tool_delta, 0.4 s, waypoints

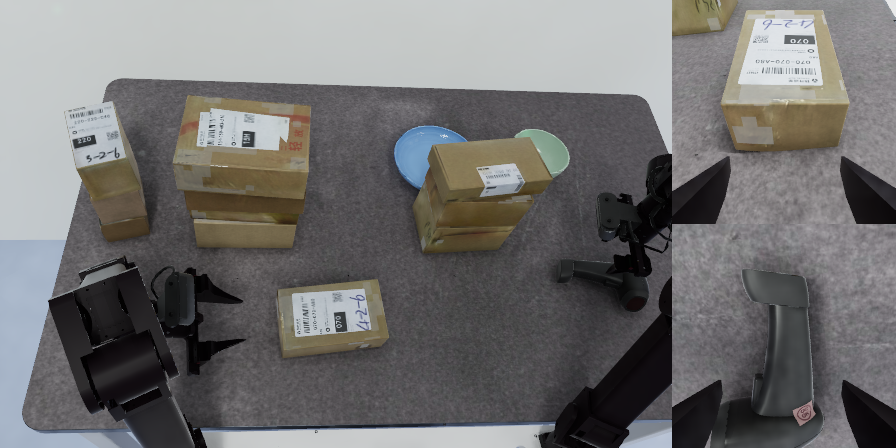R 618 813 494, 0 100 0, 17 0 98, 72. L -73 829 334, 88 43 20, 16 13 -98, 64. Camera 911, 9 84 54, 99 -11 0

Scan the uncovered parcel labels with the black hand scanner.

R500506579 L500500500500500500499
